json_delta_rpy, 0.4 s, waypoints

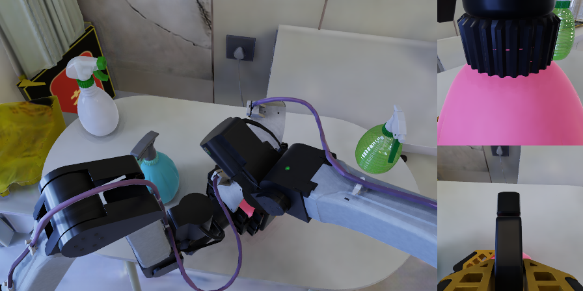R 293 -66 180, 75 -1 -66, -2 -100 -1, 16. L 286 -70 64, 72 -68 -13, -69 -72 0, 85. Camera -107 -22 819, 53 3 -85, 6 -100 0

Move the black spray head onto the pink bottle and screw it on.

{"right": {"position": {"x": -4.5, "y": -10.0, "z": -3.1}, "rotation": {"roll": -0.2, "pitch": -0.4, "yaw": -21.4}, "grip": 0.00}, "left": {"position": {"x": -2.3, "y": -2.2, "z": 5.0}, "rotation": {"roll": 0.1, "pitch": -0.2, "yaw": -1.1}, "grip": 0.78}}
